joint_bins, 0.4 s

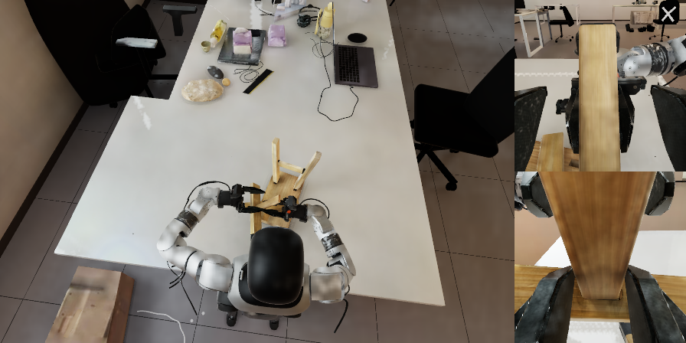R joints -23 -28 27 6 42 1 63, 258 26 165, 0 99 12, 100 0 -1, 26. L joints -30 58 -36 0 -67 -5 -64, 258 41 206, 0 -100 4, -100 0 1, 55. Camera -146 40 1057, 52 3 -86, 9 -100 3

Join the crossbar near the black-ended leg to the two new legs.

128 128 128 128 128 127 128 0 125 123 124 123 131 130 138 184
